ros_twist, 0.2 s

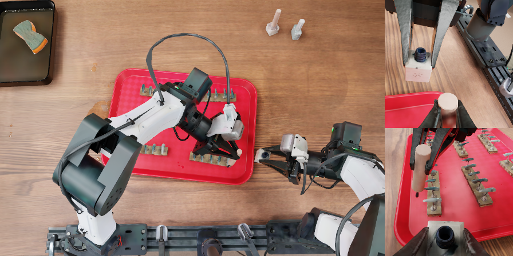R 186 -152 83, 29 87 -39, 94 -34 -6, 28. L 191 -68 109, -49 -76 -42, -86 37 34, 13. Camera 20 34 891, 29 -1 -96, -3 -100 0

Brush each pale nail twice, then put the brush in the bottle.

right_twist: {linear: {x: 0.000, y: 0.000, z: 0.000}, angular: {x: 0.00, y: 0.00, z: 0.00}}
right_gripper: {position: 0.000}
left_twist: {linear: {x: -0.006, y: -0.001, z: -0.018}, angular: {x: 0.01, y: 0.03, z: 0.00}}
left_gripper: {position: 0.000}
